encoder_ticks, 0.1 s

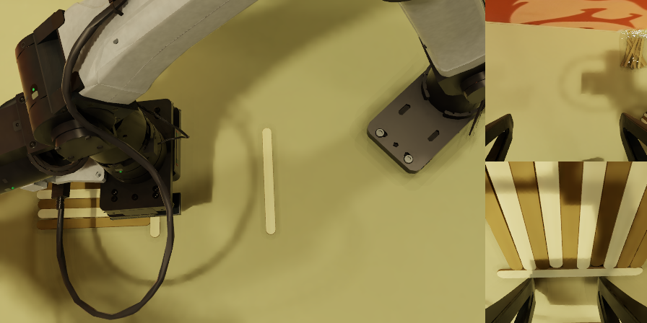R joints 63 115 76 -61 -3 15, 132 -25 14, -13 -14 -98, 74 -67 0, 55. L joints 13 77 98 -83 6 10, 275 355 309, 48 0 -88, 1 -100 1, 98. Camera -88 74 737, 24 -22 -94, -69 -72 0
2768,3356,2908,1351,2009,2222,55,2193,2921,3157,1103,2115,2167,98

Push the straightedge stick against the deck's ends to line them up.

2763,3387,2942,1340,2020,2215,56,2193,2921,3157,1103,2115,2167,98
